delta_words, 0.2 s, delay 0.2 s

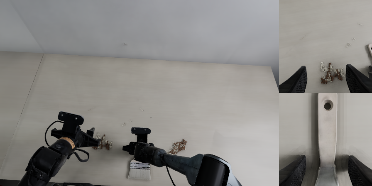R 26 895 171, 1 97 25, 100 1 -6, 59. L -188 663 192, 14 79 60, 97 0 -23, 54. Camera 910, 2 89 46, 100 -2 0

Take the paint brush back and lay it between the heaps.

R left 1 up 75 near 11 tipaway 0 open 1 L tipaway 0 open 1
